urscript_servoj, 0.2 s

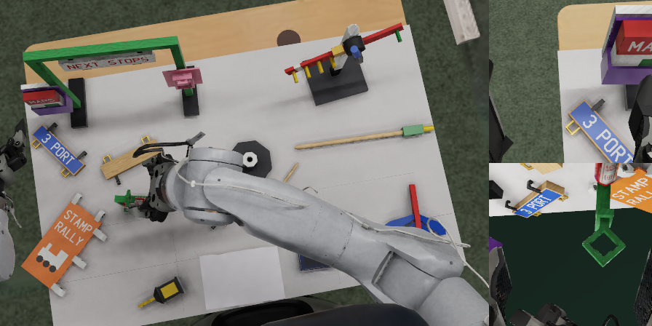R joints -46 -92 31 -78 117 15 -67, 389 173 139, 19 49 -85, -96 26 -7, 77. L joints 69 -25 -48 -94 19 16 0, 526 398 183, 89 -6 -45, -5 -100 2, 74. Camera 225 27 1186, 17 -3 -99, -17 -98 0
servoj([-0.7950, -1.6023, 0.5386, -1.3684, 2.0480, 0.2687, -1.1734]) # right
rq_move(92) # right
servoj([1.2036, -0.4300, -0.8388, -1.6422, 0.3293, 0.2776, -0.0049]) # left
rq_move(99) # left

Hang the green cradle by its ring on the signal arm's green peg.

servoj([-0.8244, -1.5878, 0.5187, -1.3137, 2.0443, 0.3004, -1.1122]) # right
rq_move(94) # right
